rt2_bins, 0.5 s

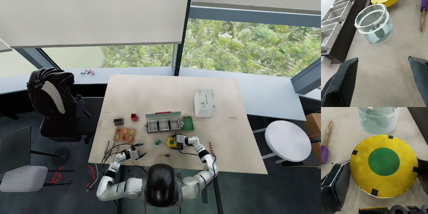R 267 -67 30, 1 86 -51, 100 -1 -1, 73. L 212 130 57, 43 -82 -39, -89 -29 -36, 59. Camera 62 0 1050, 43 2 -90, 3 -100 -1

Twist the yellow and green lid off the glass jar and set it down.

0 128 128 120 128 128 128 62 116 160 132 181 98 85 76
